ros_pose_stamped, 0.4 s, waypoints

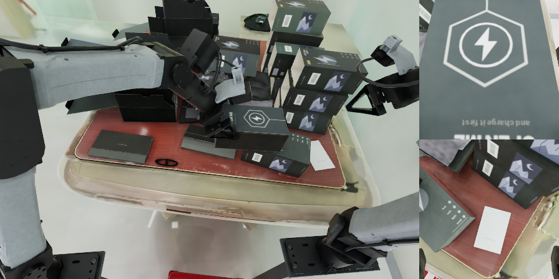R 276 -409 231, 47 24 -85, 40 -92 -4, 98. L 296 -106 152, -4 -72 -70, -100 7 -1, 94. Camera -77 0 555, 61 -8 -79, -7 -100 4
right_pose: {position: {x: 0.2759, y: -0.4088, z: 0.2312}, orientation: {x: -0.942, y: -0.192, z: -0.264, w: 0.074}}
right_gripper: {position: 0.0977}
left_pose: {position: {x: 0.2957, y: -0.1058, z: 0.1517}, orientation: {x: 0.627, y: -0.674, z: 0.271, w: 0.280}}
left_gripper: {position: 0.0944}

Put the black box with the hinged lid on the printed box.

right_pose: {position: {x: 0.2777, y: -0.4086, z: 0.2494}, orientation: {x: -0.932, y: -0.206, z: -0.290, w: 0.065}}
right_gripper: {position: 0.0982}
left_pose: {position: {x: 0.2941, y: -0.1937, z: 0.1547}, orientation: {x: 0.623, y: -0.672, z: 0.289, w: 0.279}}
left_gripper: {position: 0.0839}
